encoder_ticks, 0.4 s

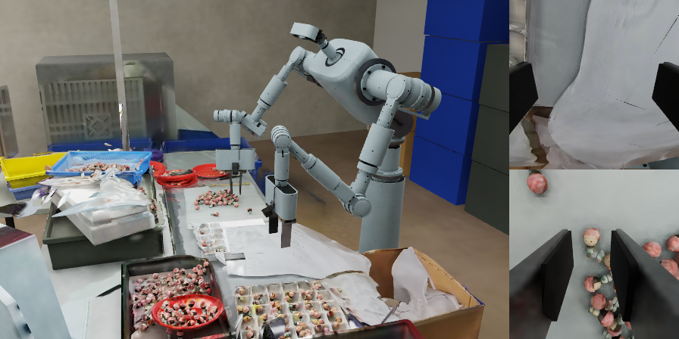R joints -14 76 -147 101 -144 92 -10, 423 -134 69, 7 20 -98, 95 -32 0, 28. L joints -156 -89 102 -113 -7 132 -17, 456 407 134, 1 -1 -100, 1 -100 1, 88. Camera 999 1680 857, -32 -88 -34, -94 34 0
1887,2907,373,3198,410,3100,1936,28,272,1035,3211,762,1965,3545,1859,88

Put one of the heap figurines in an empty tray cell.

1884,2912,373,3193,402,3099,1934,24,272,1035,3211,762,1965,3545,1859,88
